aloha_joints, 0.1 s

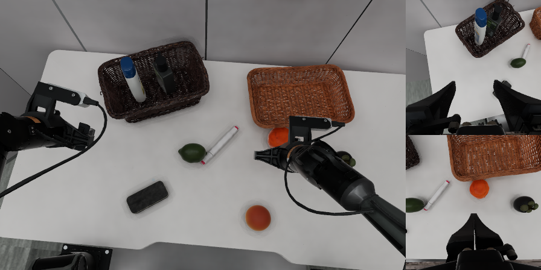R joints 32 92 -53 -19 40 45, 301 -157 136, 33 2 -94, 3 -100 -1, 0. L joints 12 72 -55 -12 55 26, 290 329 236, 42 -8 -90, -18 -98 0, 81. Camera 69 21 855, 35 3 -94, 9 -100 0
[0.205, 1.260, -0.954, -0.207, 0.954, 0.461, 0.81, 0.562, 1.602, -0.927, -0.324, 0.697, 0.785, 0.00]

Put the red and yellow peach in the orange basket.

[0.205, 1.260, -0.954, -0.207, 0.954, 0.461, 0.81, 0.605, 1.587, -0.894, -0.308, 0.692, 0.768, 0.13]
